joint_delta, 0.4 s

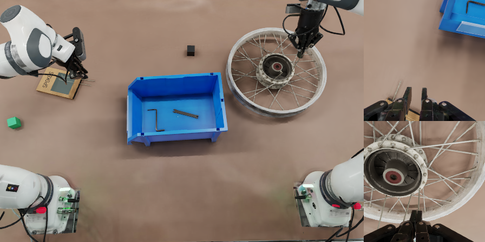R joints 5 23 1 -99 2 91 2, 500 -463 185, -52 -3 -86, 7 -100 -2, 2. L joints -10 -3 -3 -144 -23 144 82, 449 399 148, -2 -21 -98, -97 -23 7, 17. Camera -81 4 1065, 33 1 -94, -1 -100 -1

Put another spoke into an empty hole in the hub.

R504492500472483528491498 L509590508498641620658499
